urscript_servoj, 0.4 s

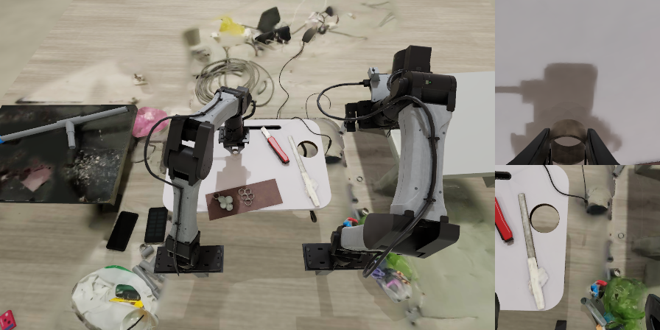R joints -12 77 98 -84 -6 -12, 278 -270 311, 47 0 -88, 2 -100 1, 98. L joints -21 122 98 -70 0 -19, 366 87 61, -7 2 -100, -3 -100 -2, 24. Camera -158 33 848, 50 1 -86, -2 -100 -2
servoj([-0.2076, 1.3487, 1.7169, -1.4601, -0.0998, -0.2094]) # right
rq_move(0) # right
servoj([-0.3687, 2.1341, 1.7144, -1.2217, 0.0015, -0.3371]) # left
rq_move(193) # left

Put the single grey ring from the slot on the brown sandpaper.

servoj([-0.4879, 1.9951, 1.5740, -1.1702, 0.0071, -0.4306]) # left
rq_move(255) # left
